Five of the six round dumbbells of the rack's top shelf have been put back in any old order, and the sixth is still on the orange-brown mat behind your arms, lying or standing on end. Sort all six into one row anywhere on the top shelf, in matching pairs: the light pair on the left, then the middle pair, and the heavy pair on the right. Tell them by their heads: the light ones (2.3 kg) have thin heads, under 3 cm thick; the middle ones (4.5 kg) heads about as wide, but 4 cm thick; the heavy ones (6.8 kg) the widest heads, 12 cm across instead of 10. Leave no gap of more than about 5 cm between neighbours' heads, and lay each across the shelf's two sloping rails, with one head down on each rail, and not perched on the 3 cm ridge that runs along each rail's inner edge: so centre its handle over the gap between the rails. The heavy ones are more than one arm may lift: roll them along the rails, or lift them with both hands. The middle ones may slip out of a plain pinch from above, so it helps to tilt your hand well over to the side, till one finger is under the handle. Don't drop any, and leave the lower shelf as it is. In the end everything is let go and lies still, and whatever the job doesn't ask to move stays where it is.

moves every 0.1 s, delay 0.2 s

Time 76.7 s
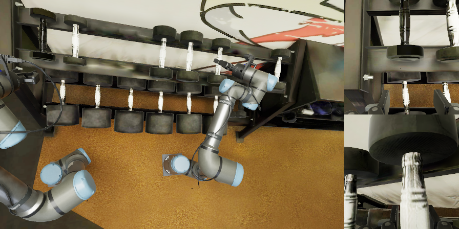C568 R613713395434547558571566526032 L402693339499576565600500501058

R500498499500500501486
R499498499501500500489
R499498499501500500488
R499498499501500500488
R499498499
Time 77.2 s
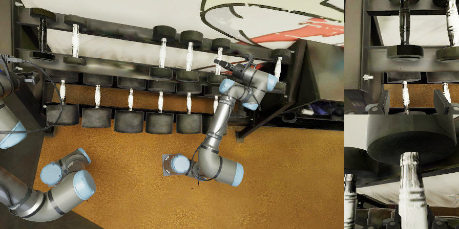C568 R613713395434547558571566526029 L402693339499576565600500501058

R499498499
R499498499
R499498499
R500497499
R500495498
R500494498
R500493498
R500491498
R500490498
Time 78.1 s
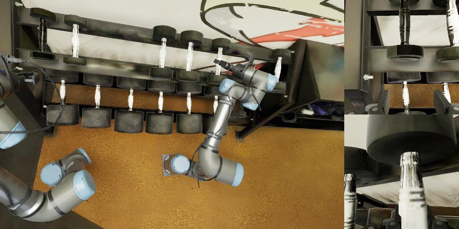C568 R613713395434548558570566526029 L402693339499576565600500501058

R500488497
R499487497
R498484496
R498483495
R498480493
